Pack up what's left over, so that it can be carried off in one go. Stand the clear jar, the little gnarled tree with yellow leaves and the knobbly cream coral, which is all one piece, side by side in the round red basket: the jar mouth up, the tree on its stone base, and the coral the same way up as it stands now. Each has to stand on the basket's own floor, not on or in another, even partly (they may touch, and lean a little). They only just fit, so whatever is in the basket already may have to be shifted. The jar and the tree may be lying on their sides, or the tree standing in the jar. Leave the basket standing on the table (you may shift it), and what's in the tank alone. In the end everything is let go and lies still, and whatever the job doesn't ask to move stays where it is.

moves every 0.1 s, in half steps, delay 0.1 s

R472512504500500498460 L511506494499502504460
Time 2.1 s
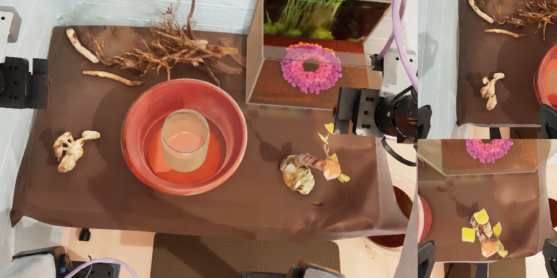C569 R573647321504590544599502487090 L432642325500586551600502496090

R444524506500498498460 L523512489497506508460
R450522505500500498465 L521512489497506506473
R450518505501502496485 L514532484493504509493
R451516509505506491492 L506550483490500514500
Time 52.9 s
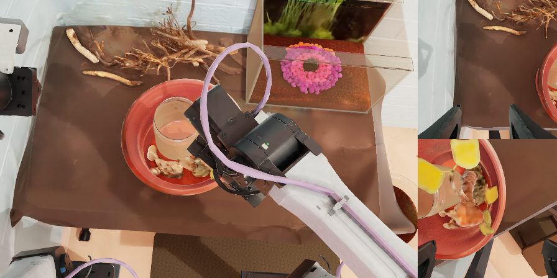C569 R520669304501597526575517436089 L433648325501586551600502496040

R475548526506508513471
R467570537506512517485
R463574539507514519500
R465556539508512517500
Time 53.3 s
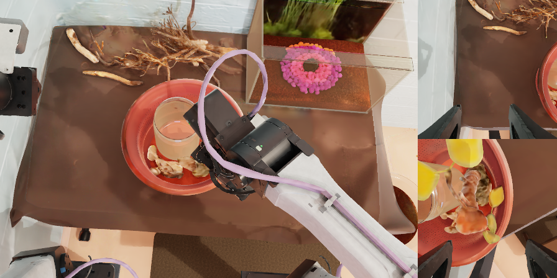C569 R518676306497596527573520434061 L433648325501586551600502496040

R470552534506508513500
R478548529503506508500
R485544520501506504500
R490540515
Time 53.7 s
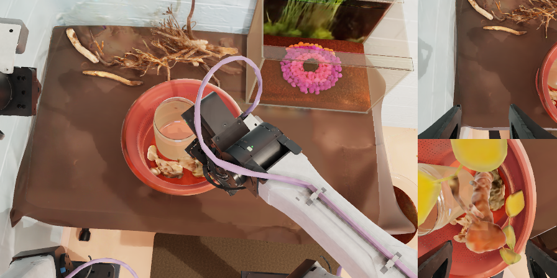C569 R514682310492595530569526433061 L433648325501586551600502496040

R493538511
R495534509
R497530506
R499526504
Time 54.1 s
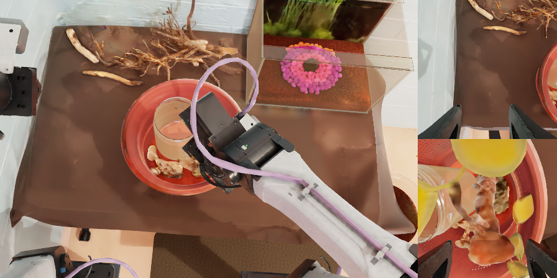C569 R513685312492595530569528433061 L433648325501586551600502496040

R500524502
R502524500
R502524500
R502524500
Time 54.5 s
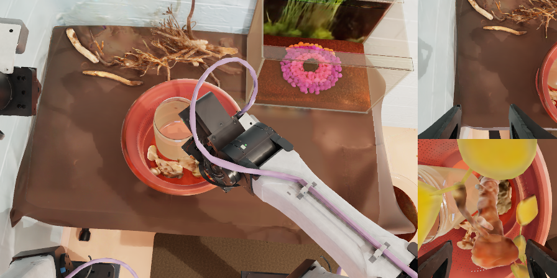C569 R512685312491595531569528433061 L433648325501586551600502496040

R502520500
R502510500500502500460
R500502500500500502460
R500498500502500502460
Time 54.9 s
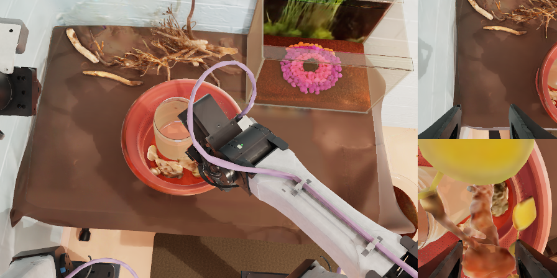C569 R513688312492595529568526432039 L433648325501586551600502496040

R500496500502500500466
R502494498502500500466
R504490497502500500466
R500488498497500496490
R496486501495498491490
R492484501492498487490
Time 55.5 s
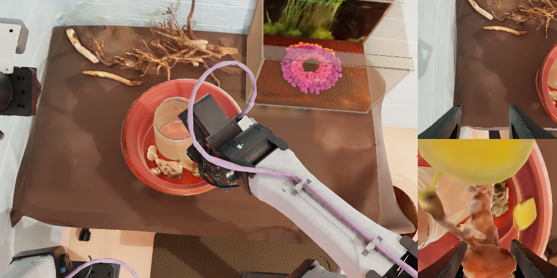C569 R513688312493595529568526431036 L433648325501586551600502496040

R490482503492496483490
R492482501494496487490
R498482500499498490490
R502484502501498494490
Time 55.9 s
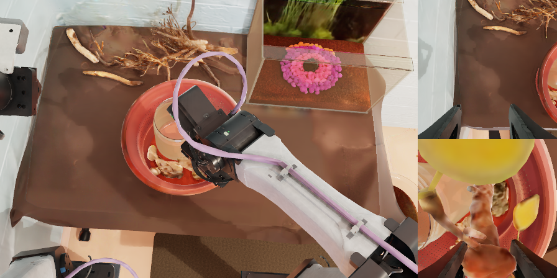C569 R511688312497597524570519431036 L433648325501586551600502496040

R502484502
R502484502
R502484502
R499484506
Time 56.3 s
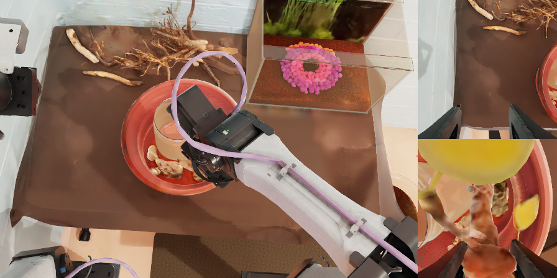C569 R512687312498597522570517431036 L433648325501586551600502496040

R497488508
R497492508
R499498506
hold
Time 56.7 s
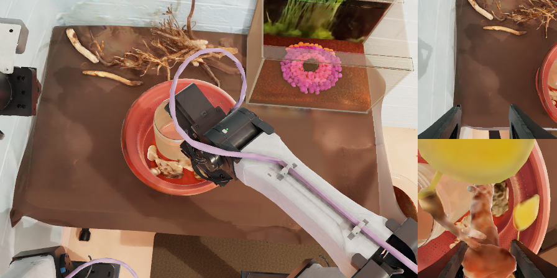C569 R512686312500597524570517431036 L433648325501586551600502496040

hold
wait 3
R498502502
R496506503
R496510503
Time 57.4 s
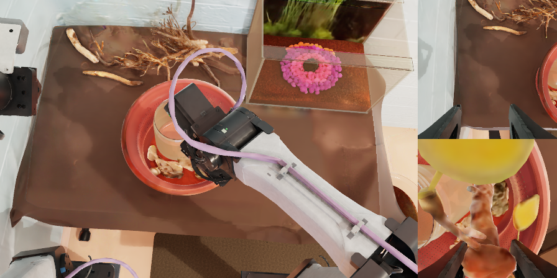C569 R512686312500597524570517431036 L433648325501586551600502496040

R496512503
R498514500
R500516498
R501514496
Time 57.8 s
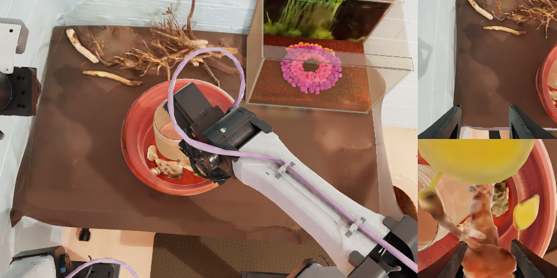C569 R511686313499597525570518431036 L433648325501586551600502496040

R503514495
R505514493
R505514493
R505516493
R505514493
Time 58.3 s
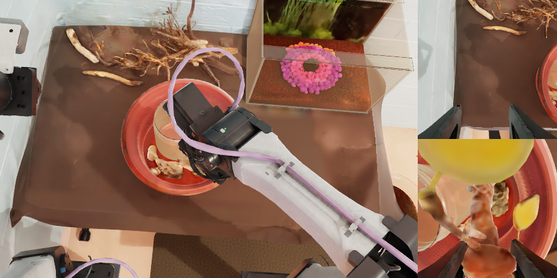C569 R511686314499597525570519431036 L433648325501586551600502496040

R503510495
R502504498
hold
hold
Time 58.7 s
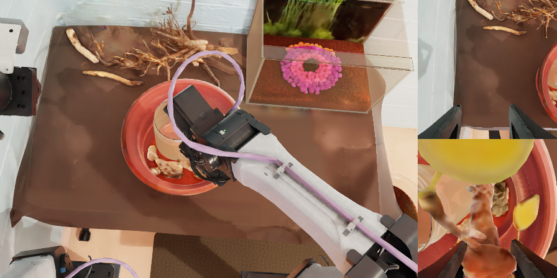C569 R511688313499597525570518431036 L433648325501586551600502496040

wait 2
R502500498500500500530
R500500498500500500530
R500500498500500500526
R501500496
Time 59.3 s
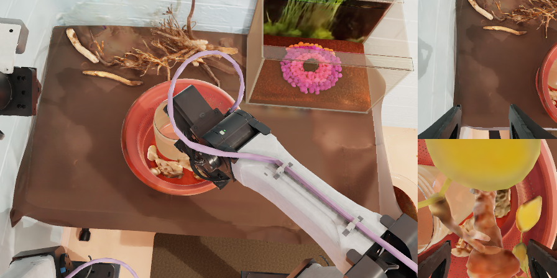C569 R511688313499597525570519432063 L433648325501586551600502496040

R507482493
R511464492
R517442490
R517424490
R527430476
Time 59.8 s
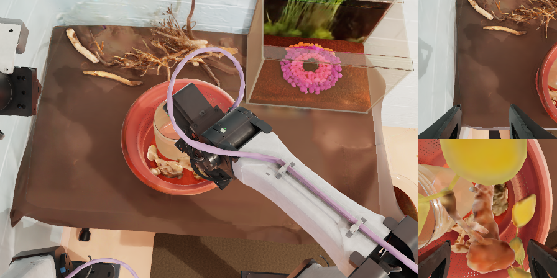C569 R512684313500597525571517432064 L433648325501586551600502496040

R535448463
R534470465
R532480465
R530490468494502499500
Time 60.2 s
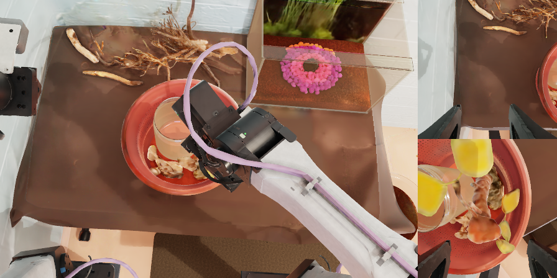C569 R514676310498596527571520433064 L433648325501586551600502496040

R528492470494502499500
R526492470
R523492473
R523494475
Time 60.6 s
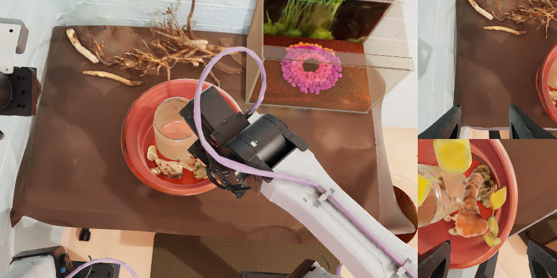C569 R517674306498596526571520433064 L433648324501586551600502496040

R519496479
R517496479496502499526
R519496477496502499526
R519496477496502499514
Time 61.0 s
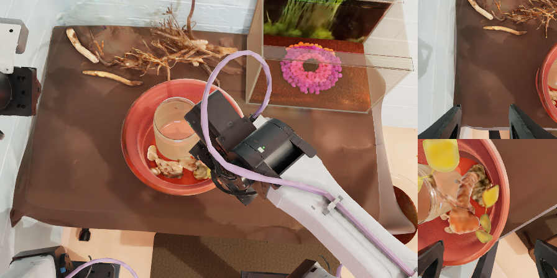C569 R519674305499597526571519432082 L433648324501586551600502496040

R518496481
R514498486
R511500490
R509502491
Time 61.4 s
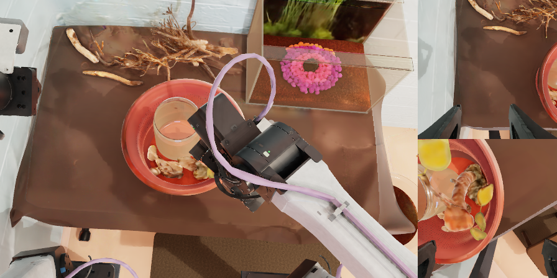C569 R520673303499597526571519432089 L433648324501586551600502496040

R509500491
R509500491
R509500493
R505500495
R501500496
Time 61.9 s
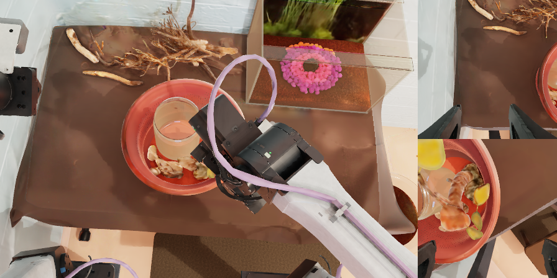C569 R521673302500597525571518432089 L433648324501586551600502496040

hold
hold
hold
hold
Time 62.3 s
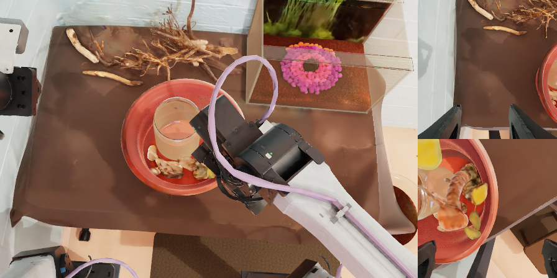C569 R521673302500597525571517432089 L433648324501586551600502496040

hold
hold
hold
hold
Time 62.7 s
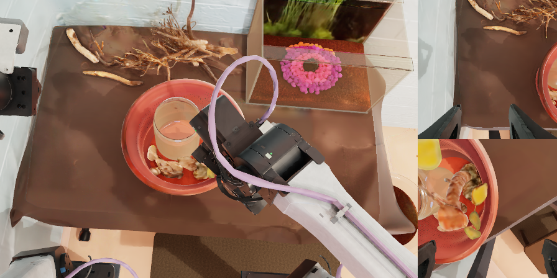C569 R521673302500597525571517432089 L433648324501586551600502496040

hold
hold
hold
hold
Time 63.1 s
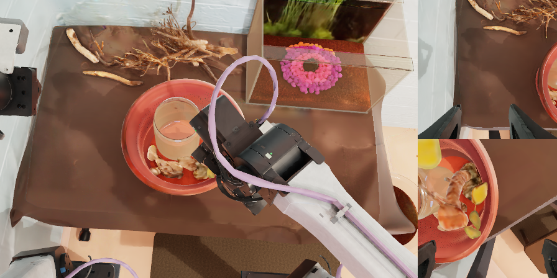C569 R521673302500597524571517432089 L433648324501586551600502496040

hold
